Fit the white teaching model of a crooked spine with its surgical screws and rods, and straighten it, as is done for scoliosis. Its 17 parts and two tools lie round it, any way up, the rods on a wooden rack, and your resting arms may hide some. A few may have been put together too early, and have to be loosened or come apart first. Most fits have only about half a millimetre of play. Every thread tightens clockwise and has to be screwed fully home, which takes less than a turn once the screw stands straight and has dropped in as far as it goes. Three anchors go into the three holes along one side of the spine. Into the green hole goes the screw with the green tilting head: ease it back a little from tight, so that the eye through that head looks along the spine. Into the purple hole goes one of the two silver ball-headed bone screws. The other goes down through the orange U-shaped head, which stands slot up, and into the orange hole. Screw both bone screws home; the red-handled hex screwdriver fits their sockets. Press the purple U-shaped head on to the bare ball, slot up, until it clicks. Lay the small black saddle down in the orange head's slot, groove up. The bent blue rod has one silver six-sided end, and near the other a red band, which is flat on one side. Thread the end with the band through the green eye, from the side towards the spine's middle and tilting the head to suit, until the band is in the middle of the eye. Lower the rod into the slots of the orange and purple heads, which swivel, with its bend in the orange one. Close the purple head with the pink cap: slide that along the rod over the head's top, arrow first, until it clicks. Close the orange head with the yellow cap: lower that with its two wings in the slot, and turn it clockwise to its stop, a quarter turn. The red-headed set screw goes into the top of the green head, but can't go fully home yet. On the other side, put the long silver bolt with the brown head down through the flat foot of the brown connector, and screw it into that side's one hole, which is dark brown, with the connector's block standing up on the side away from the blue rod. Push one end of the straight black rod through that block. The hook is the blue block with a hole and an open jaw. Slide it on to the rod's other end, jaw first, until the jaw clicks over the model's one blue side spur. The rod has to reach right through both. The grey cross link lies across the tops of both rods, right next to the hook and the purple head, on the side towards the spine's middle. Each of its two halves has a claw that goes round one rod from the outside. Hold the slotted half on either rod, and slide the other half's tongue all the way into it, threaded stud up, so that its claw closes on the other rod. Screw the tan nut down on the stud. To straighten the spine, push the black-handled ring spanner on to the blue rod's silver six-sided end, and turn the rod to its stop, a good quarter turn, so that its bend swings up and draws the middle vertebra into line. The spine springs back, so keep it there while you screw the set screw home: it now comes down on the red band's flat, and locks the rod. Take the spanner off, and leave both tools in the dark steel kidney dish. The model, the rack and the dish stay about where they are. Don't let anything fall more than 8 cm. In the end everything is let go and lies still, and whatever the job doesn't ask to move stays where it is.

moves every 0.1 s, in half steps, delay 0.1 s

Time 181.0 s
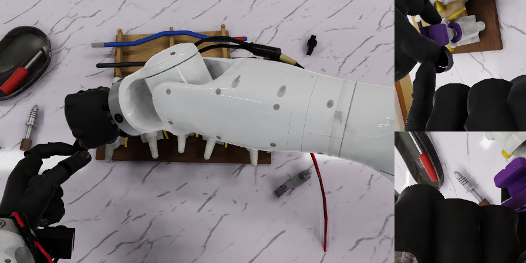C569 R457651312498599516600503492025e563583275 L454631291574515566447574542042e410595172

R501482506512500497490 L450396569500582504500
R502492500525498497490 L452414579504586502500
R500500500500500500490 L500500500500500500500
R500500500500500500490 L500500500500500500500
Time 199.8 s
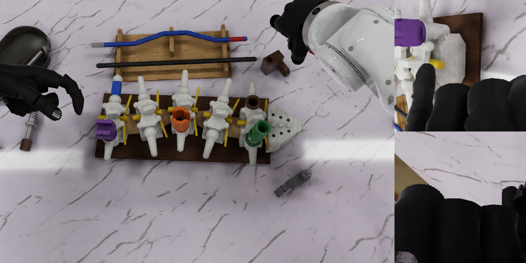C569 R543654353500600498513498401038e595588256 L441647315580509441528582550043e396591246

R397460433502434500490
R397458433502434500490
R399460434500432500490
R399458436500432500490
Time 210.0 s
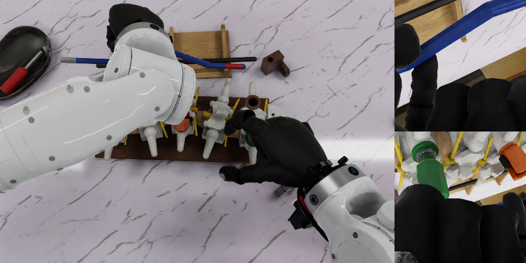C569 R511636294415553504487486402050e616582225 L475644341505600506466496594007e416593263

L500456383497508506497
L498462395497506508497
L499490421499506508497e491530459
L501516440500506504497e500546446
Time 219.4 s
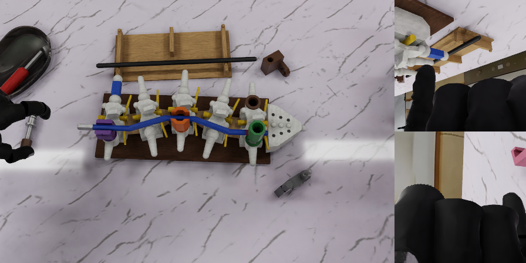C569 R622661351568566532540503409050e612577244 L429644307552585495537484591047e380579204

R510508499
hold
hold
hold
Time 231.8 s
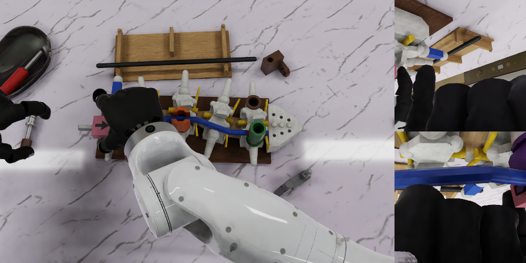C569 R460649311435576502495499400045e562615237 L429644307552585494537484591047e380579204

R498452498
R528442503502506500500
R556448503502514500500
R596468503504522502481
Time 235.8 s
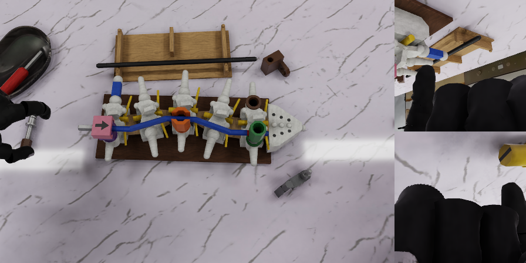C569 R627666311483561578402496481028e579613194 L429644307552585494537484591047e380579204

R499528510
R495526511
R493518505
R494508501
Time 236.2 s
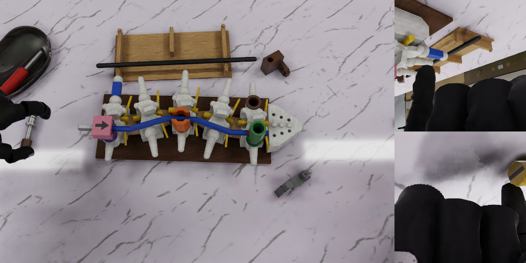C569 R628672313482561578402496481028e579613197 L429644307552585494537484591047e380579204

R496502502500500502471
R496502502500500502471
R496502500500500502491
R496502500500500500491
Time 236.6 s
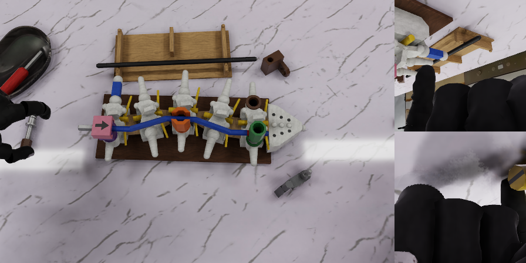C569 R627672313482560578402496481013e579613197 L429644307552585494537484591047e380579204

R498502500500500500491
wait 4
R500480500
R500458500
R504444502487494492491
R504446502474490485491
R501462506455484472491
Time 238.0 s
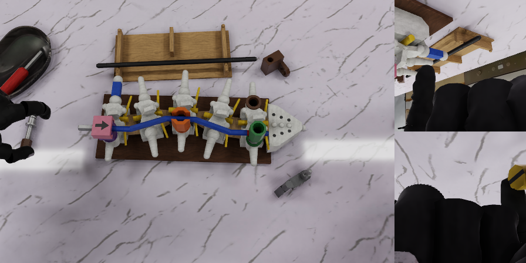C569 R628664312493594533406505465013e601601205 L429644307552585494537484591047e380579204

R496496514430476461491e531462608
R496498516432476464491
R500494516434476464491
R500496514440480467491
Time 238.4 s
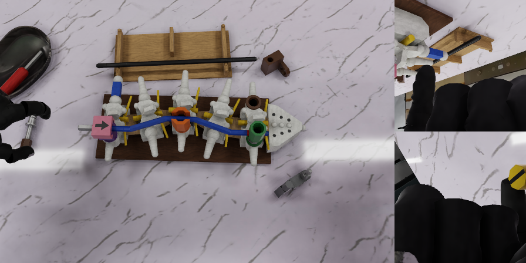C569 R628664313522595477417506444013e607594227 L429644307552585494537484591047e380579204

R496498514449482472491
R499502510460488479491
R501506508470492484491
R501514506483494490491
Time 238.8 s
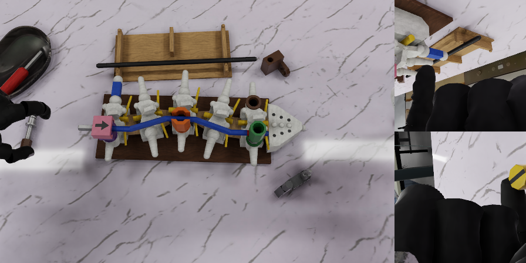C569 R627665314539579453423499436013e601595240 L429644307552585494537484591047e380579204

R500520504493496495491
R502524502
R500524504
R500512502
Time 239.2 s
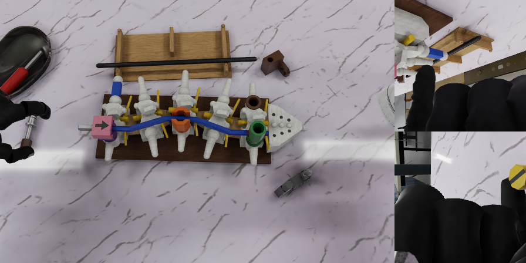C569 R627669314542576450425499434013e598596243 L429644307552585494537484591047e380579204

R498506500
R498504500
R498504500
R496506500
R496504500
R496504500
R496504500
R496504500
R496504500
R496504500
R496504500
R496504500
R496504500500500502520
R496504500500500502520
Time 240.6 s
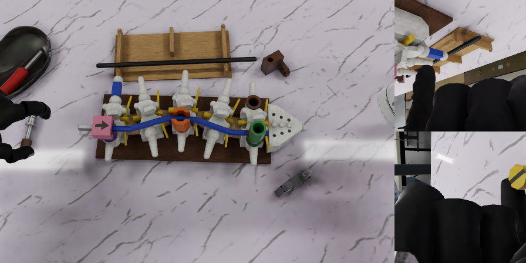C569 R628669315542576451424500435013e597596243 L429644307552585494537484591047e380579204

R496504500500500502512
hold
hold
hold
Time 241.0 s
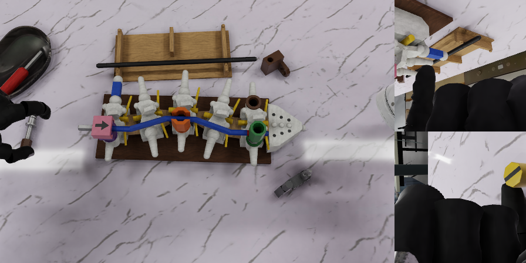C569 R627670315541576450424499435024e597596243 L429644307552585494537484591047e380579204

hold
R498480504
R493462509
R493450509513500510500
R493448507526500519500
R499466494543502531500
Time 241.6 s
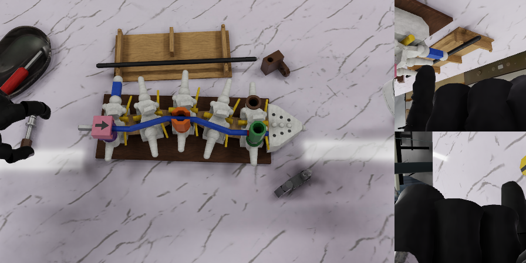C569 R626663316538581455424499435024e602594240 L429644307552585494537484591047e380579204

R493484487553500543500
R499492478553500543500
R500492480551502542500
R503498478542502535500
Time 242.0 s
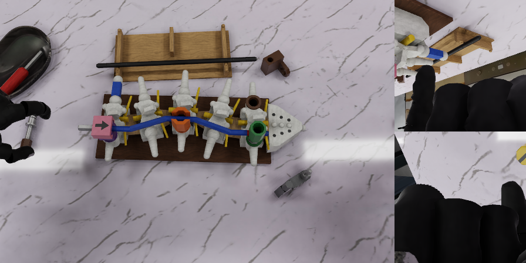C569 R624660314509599489424500435024e613587222 L429644307552585494537484591047e380579204

R508500481535502526500
R504506484524502519500
R506506487516502514500
R501504492509502509500
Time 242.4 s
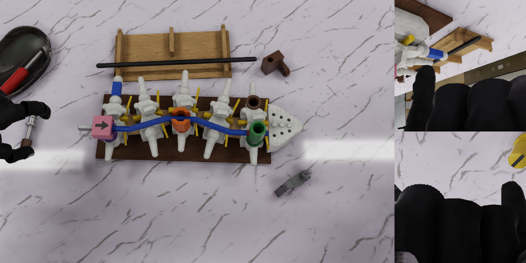C569 R624660312490599514424501435024e615585208 L429644307552585494537484591047e380579204

R502502496
hold
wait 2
R511512509502490502500
R522522517502480502500
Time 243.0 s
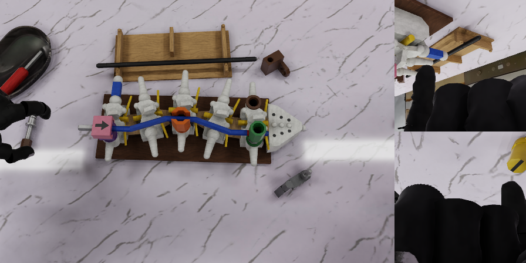C569 R625661312488598515425501434024e615585206 L429644307552585494537484591047e380579204

R525530511502486502500
R513530506
R502532500
R498530502
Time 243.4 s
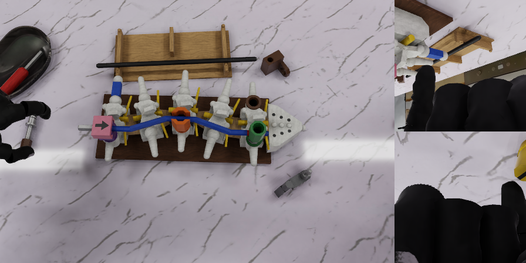C569 R628667314485598515430501428024e614587207 L429644307552585494537484591047e380579204

R498518502
R498508500
R502500500500498500473
R502500500500498500473
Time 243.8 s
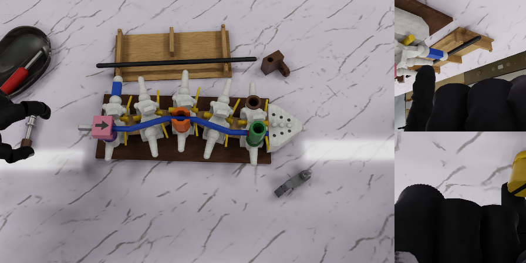C569 R627669314485598515430500428019e613589208 L429644307552585494537484591047e380579204

R502500498498500498491
R500500500500500498491
R500500500500500500491
hold
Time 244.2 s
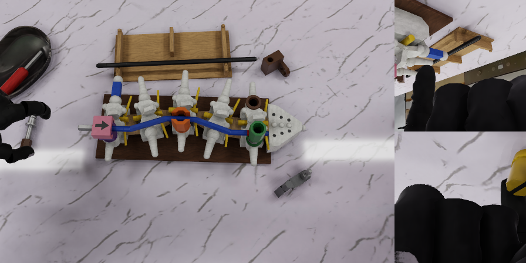C569 R627669314486598515430501428013e613588208 L429644307552585494537484591047e380579204

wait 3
R500476500
R500452500
R477438503502488498491
R453442503502478498491
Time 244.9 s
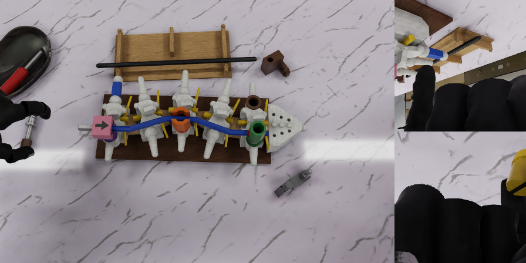C569 R627664314486598514431501427013e615585207 L429644307552585494537484591047e380579204

R412454498500460500491
R383462498500446500491
R368468496500438500491
R368468496502438498491
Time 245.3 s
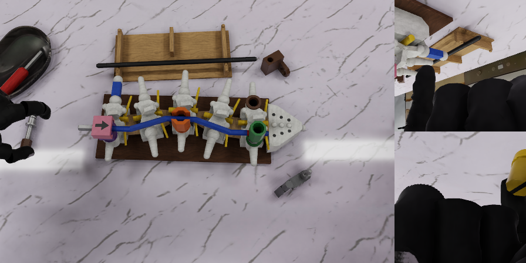C569 R605653314482598509462501408013e620576206 L429644307552585494537484591047e380579204

R368468496502438498491
R368466496500438500491
R367462500502438500491
R367462502502438498491
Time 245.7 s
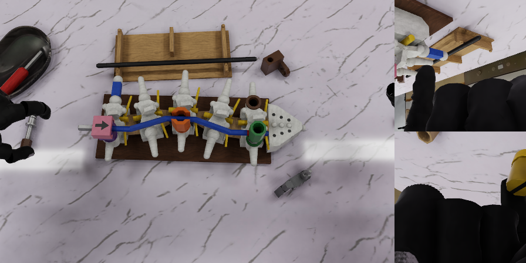C569 R579647313481598501506502400013e621575210 L429644307552585494537484591048e380579204

R367462502502440500491
R365460504502440500491
R367460504504440500491
R364458506504438500491
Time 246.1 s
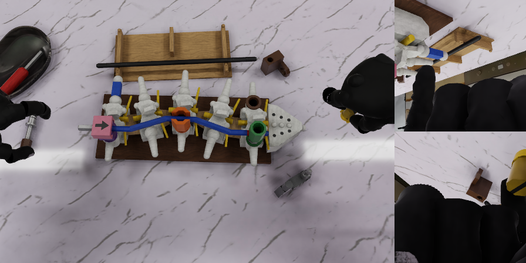C569 R556641312483598494543502410013e617581217 L429644307552585494537484591048e380579204

R366460506502438500491
R366458508504440500491
R366470508504440500491
R364482506502438500491e434512615
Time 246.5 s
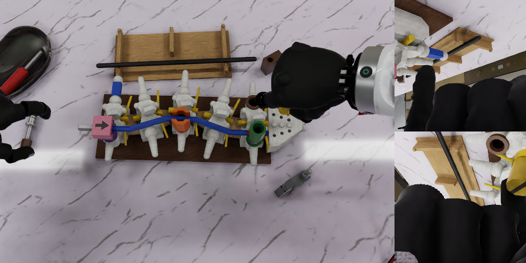C569 R529634312488599488578502438013e607591233 L429644307552585494537484591048e380579204

R367500504502438500491e426498618
R373512505502440496491
R389518501500450498491
R407518503500458498491e438446595
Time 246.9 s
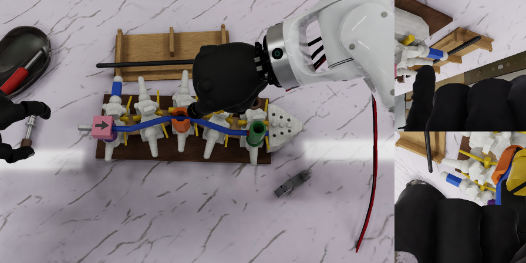C569 R502635312493599485597503476013e592591254 L429644307552585494537484591048e380579204

R443522503500470496491e455450569
R461522503502480496491
R483514504500492498491
R492504501e495490509
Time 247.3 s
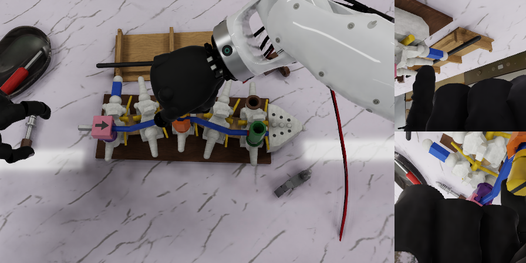C569 R491638313497599485600502495013e583585267 L429644307552585494537484591048e380579204

Re501490506
hold
hold
hold
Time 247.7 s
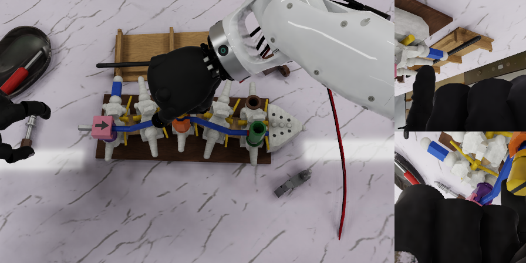C569 R490639313497599484600502496013e582584268 L429644307552585494537484591048e380579204

hold
R500506500
R500512498
R502510498
R500506498e505486507
Re505486507
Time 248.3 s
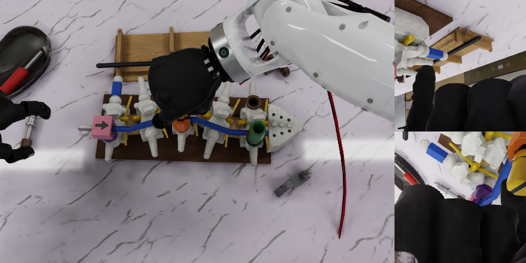C569 R490640313497599484600503495013e583583268 L429644307552585494537484591048e380579204

hold
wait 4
R500502498
R500506496
R500508498
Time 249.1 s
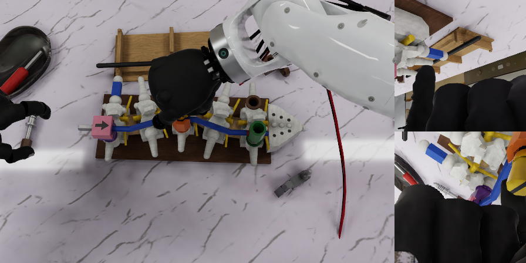C569 R490641313497599484600502496013e583581269 L429644307552585494537484591048e380579204

R498512498e505474513
R498512500e504466517
R504516498
R502510498
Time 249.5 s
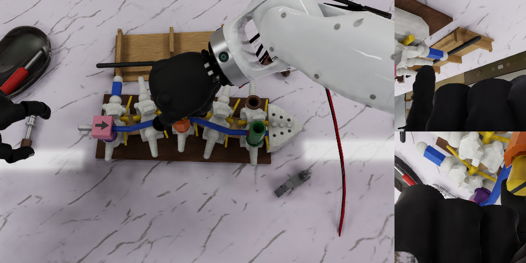C569 R490642312497599484600502495013e583579270 L429644307552585494537484591048e380579204

hold
hold
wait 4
R498502500500510500491
R498502500500520500491
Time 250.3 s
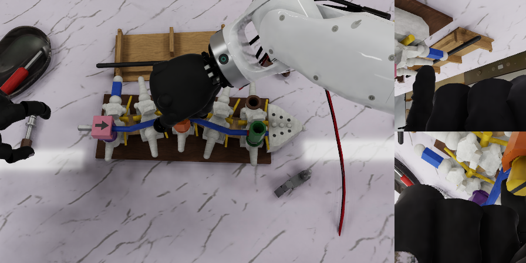C569 R490643313497599484600502494013e584579270 L429644307552585494537484591048e380579204

R500502498500534500491
R498502498500542500491e533508476
R498502498500544500491e531508476
R500502498500544500491
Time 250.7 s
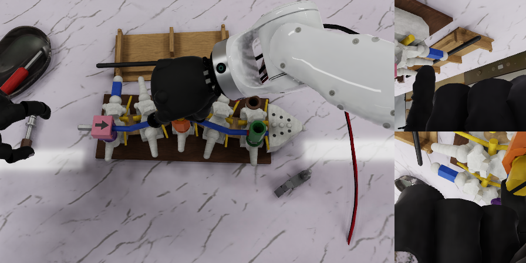C569 R489643313493599485595502469013e589581266 L429644307552585494537484591048e380579204

R500502500500544500491
R500502500500544500491
R500502500500546500491
R500502500500546500491
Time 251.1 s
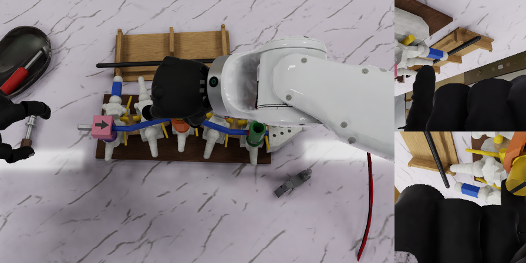C569 R489643313489599489581502441013e592584261 L429644307552585494537484591048e380579204

R500502500500546500491
R500502500498544500491
R500502500498544502491
R500502502500546500491
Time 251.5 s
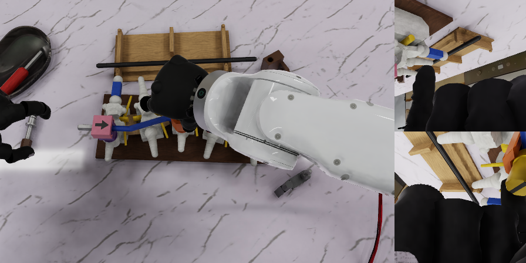C569 R489643314486599493557502418013e590589259 L429644307552585494537484591048e380579204

R500502502500546500491
R500502502500544500491
R500502502500544500491
R500502502498546502491
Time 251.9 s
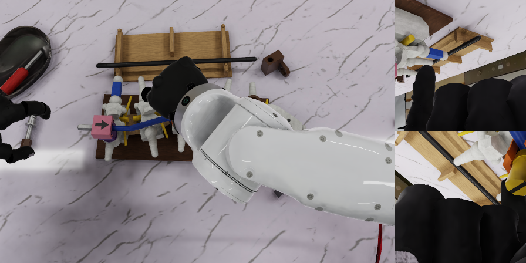C569 R489643314484599499523503403013e583595258 L429644307552585494537484591048e380579204

R500502502498546502491
R500502502500544500491
R500502504500544500491
R500502504498544500491e443530491
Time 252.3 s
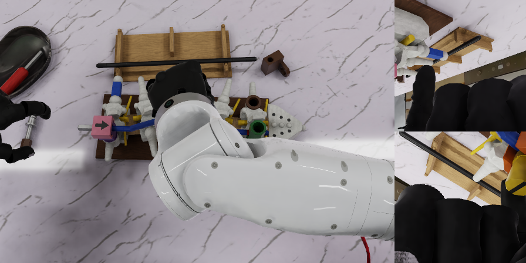C569 R489643315484599504490503401013e574598259 L429644307552585494537484591048e380579204

R500502504498534500491e448536478
R500504502498528502491
R502502502500516502492
Re495508491
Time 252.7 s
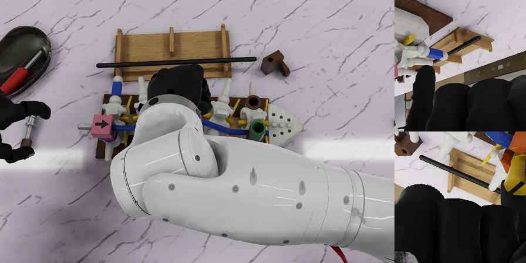C569 R488643315485599507472503404012e566602258 L429644307552585494537484591048e380579204

Re499508492
hold
hold
hold
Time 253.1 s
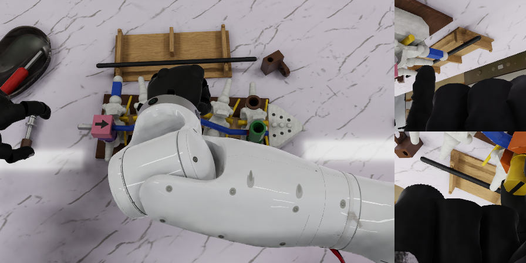C569 R488643315485599507471503404012e565603257 L429644307552585494537484591048e380579204

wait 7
R502502500498500500520
R502502500498500500520
R502502500500500500512
hold
hold
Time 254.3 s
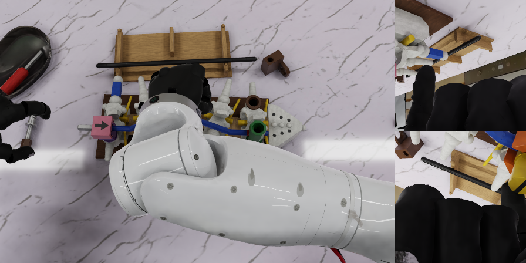C569 R489643316485599507471502404022e565603257 L429644307552585494537484591048e380579204

hold
R500478498
R500454498
R524440505e512508487
R551442508502500498500e527516473
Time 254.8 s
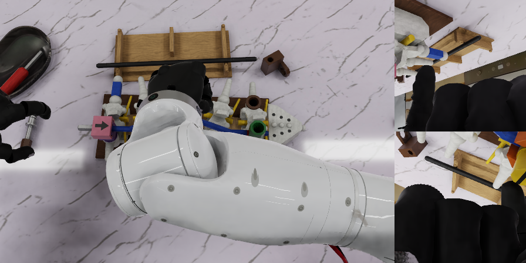C569 R490636315486599507472503404023e569602257 L429644307552585494537484591048e380579204

R595474501496504498506
R616490504498502498506
R634500506500502496500e600498437
R632500504500502496500e593494431
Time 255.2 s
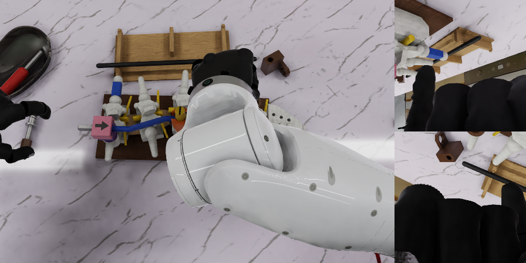C569 R513634316489599505471502404028e583602249 L429644307552585494537484591048e380579204

R631514499498502496500
R632518504500502496500
R629532503498502496500
R627542503499502494500
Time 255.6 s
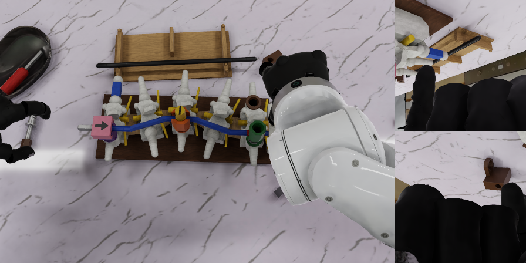C569 R539639316491600503471501404028e601596236 L429644307552585494537484591048e380579204

R627548503499502494500
R631550503499504494500
R631548503499504494500
R629548501499502492500
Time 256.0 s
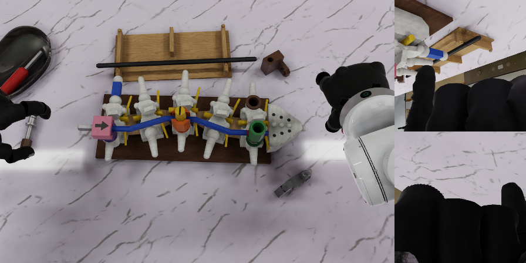C569 R560648316494600502470500405028e611589226 L429644307552585494537484591048e380579204

R627548503499502492500
R623548501499502494500
R606540503
R590534503498502496500
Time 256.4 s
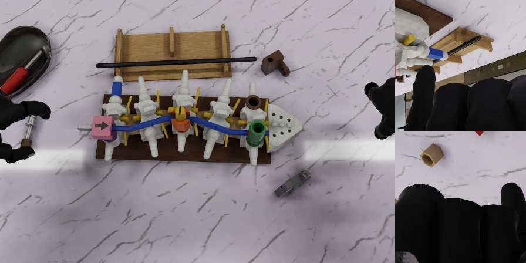C569 R586659316498600501470501405028e618581219 L429644307552585494537484591048e380579204

R564522502
R546514501500502496500
R522506505
R507500505
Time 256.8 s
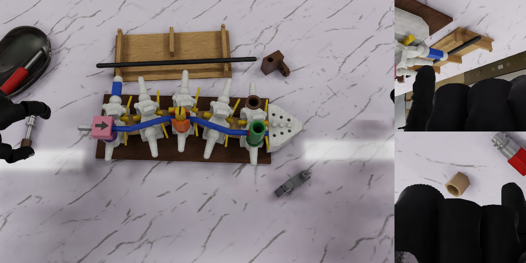C569 R596663316500600501469500405028e619579218 L429644307552585494537484591048e380579204

R498496504
R498496504
R498496504
R498496504
R498496504
R500498504
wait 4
R503510512504502500500
R505522525508502501500
